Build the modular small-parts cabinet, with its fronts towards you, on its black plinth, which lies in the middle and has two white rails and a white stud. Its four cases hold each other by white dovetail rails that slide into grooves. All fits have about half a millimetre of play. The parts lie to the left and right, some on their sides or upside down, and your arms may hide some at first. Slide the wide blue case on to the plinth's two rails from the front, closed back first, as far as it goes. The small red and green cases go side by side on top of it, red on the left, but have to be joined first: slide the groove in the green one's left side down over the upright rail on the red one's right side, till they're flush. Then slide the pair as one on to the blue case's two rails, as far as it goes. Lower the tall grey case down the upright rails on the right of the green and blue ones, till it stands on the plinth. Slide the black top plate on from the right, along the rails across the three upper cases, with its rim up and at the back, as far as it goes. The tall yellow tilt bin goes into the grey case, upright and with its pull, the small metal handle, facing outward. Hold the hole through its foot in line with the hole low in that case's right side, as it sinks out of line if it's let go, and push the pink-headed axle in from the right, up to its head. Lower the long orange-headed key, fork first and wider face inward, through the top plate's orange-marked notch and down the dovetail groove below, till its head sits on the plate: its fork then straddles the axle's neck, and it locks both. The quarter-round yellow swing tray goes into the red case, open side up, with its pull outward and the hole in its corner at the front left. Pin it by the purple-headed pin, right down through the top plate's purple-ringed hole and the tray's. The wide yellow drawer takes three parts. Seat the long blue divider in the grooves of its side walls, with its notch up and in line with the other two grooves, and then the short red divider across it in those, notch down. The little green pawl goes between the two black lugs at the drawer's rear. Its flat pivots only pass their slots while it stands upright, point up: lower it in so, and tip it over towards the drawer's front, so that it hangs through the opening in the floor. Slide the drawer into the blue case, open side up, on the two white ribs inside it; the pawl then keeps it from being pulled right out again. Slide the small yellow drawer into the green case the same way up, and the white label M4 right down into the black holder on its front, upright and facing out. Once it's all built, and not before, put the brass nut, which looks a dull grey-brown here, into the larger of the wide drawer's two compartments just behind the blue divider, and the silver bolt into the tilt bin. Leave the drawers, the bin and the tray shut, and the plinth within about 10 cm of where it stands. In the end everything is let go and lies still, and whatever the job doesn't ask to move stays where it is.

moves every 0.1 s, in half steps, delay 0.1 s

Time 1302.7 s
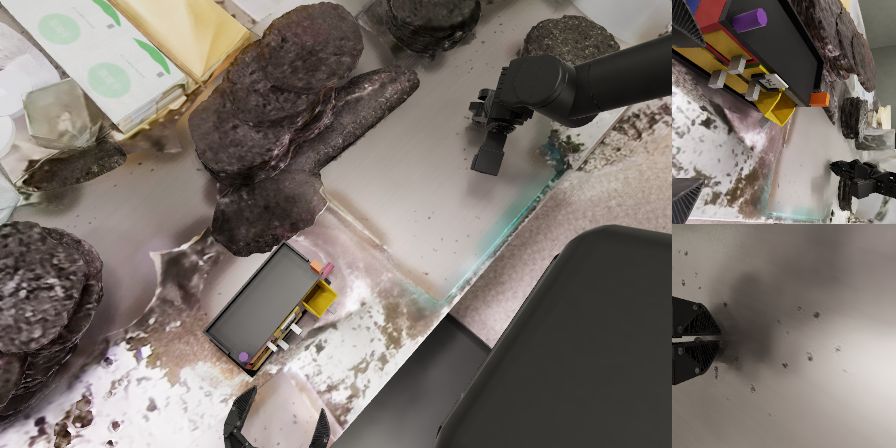C572 R578735387512592538404500529006e619607334 L485713253528543586595500469109e440615181

R499502499500500500495
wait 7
R484482476499502504495
R468464455497504509495
R461466448499504510495
R460474450499504510495
R458482443499504510495
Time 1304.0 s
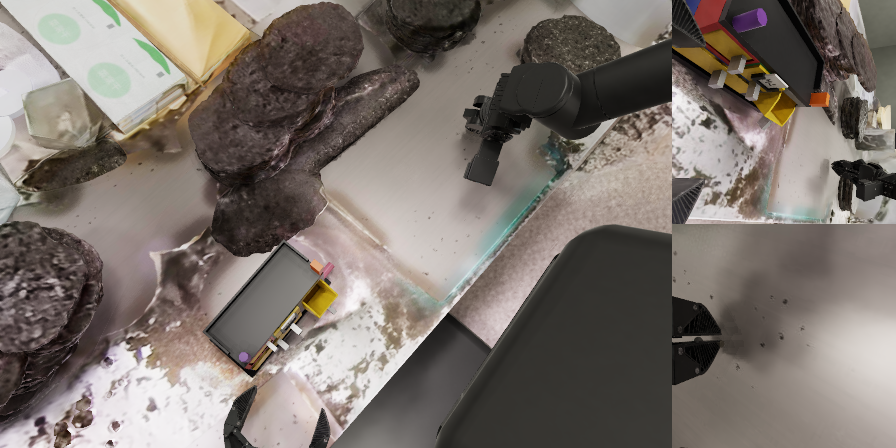C572 R571730376507593536405495532006e621605333 L485713253528543586595500469109e440615181

R477486469
R477488466499502504495
R468482458499504507495
R455480446499504510495
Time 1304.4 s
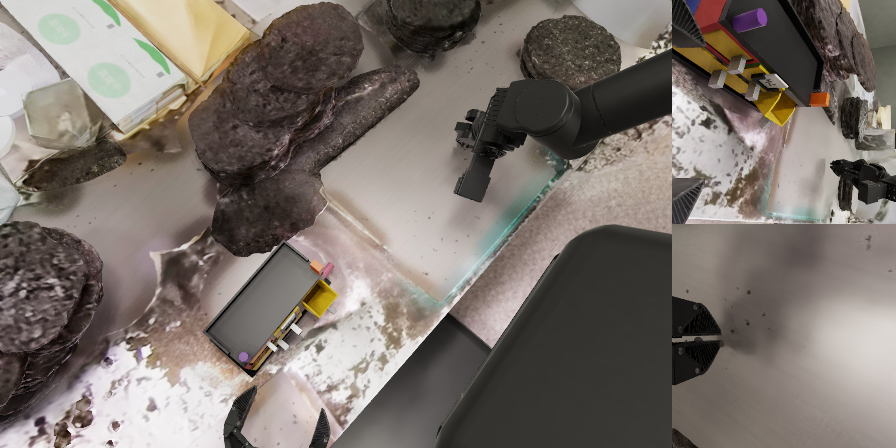C572 R564727368503594535407490534006e622605333 L485713253528543586595500469109e440615181

R474488466500502506495
R473488465499502507495
R468484458500504508495
R458482443499504510495
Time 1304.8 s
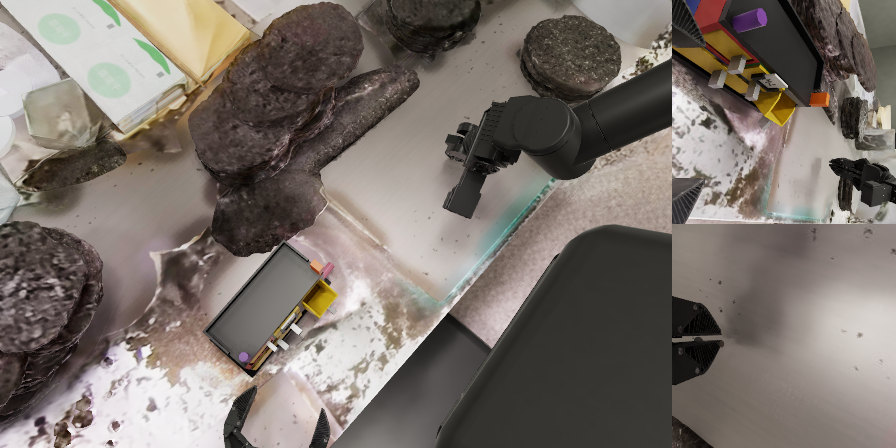C572 R557724360498594535408485536006e621607332 L485713253528543586595500469109e440615181

R475490462497502506495
R475490462497502506495e490504504
R468486455499504507495
R452482443499504510495
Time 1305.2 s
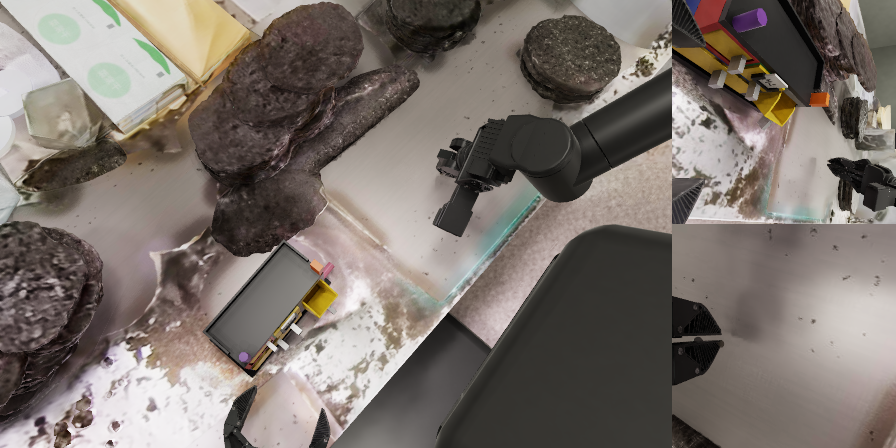C572 R551722350495594534410481539006e620609332 L485713253528543586595500469109e440615181

R471488467500502506495
R474490464499502507495
R468484455499504507495
R458484437497504509495
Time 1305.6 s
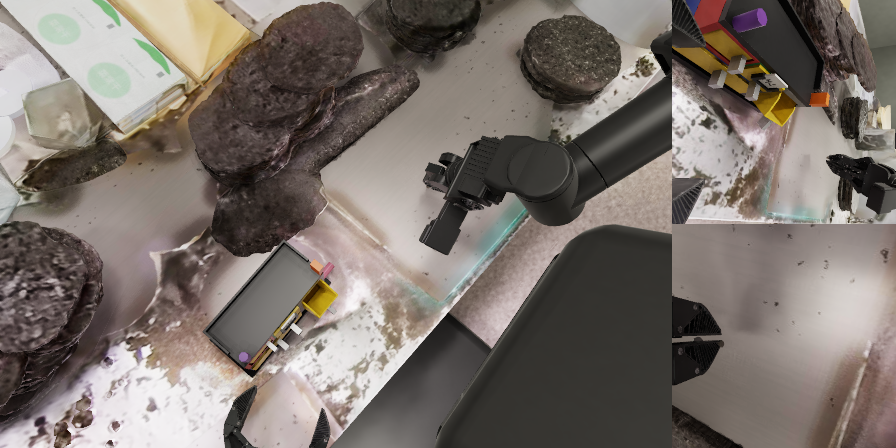C572 R544719342490594534412476541006e617613332 L485713253528543586595500469109e440615181

R475490462499502507495
R477492461497502506495
R470486457499504507495
R457484438499504510495
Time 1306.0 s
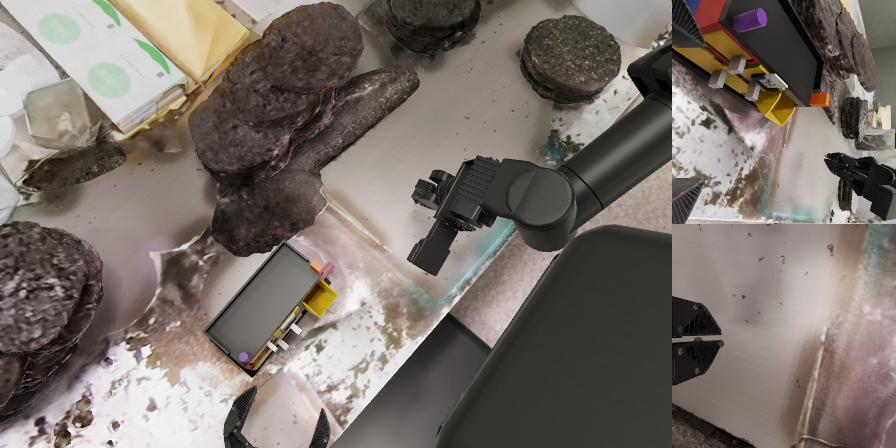C572 R537716333486593533414472543006e614618330 L485713253528543586595500469109e440615181

R475492462497502506495e476520499
R474492461497502506495e475518498
R464480462502504510495
R454482439497502511495
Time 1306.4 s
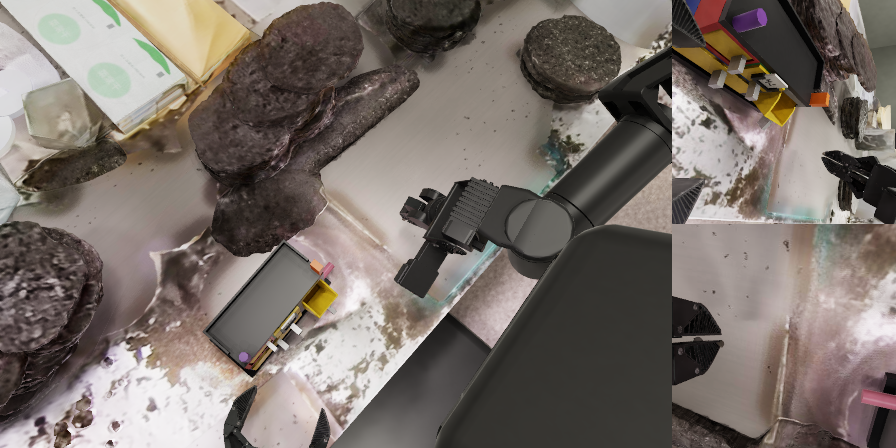C572 R531714323482593533417467546006e608624329 L485713253528543586595500469109e440615181

R474490464
R473490465499502504495
R467484460500506508495
R454484444499504510495e463546467
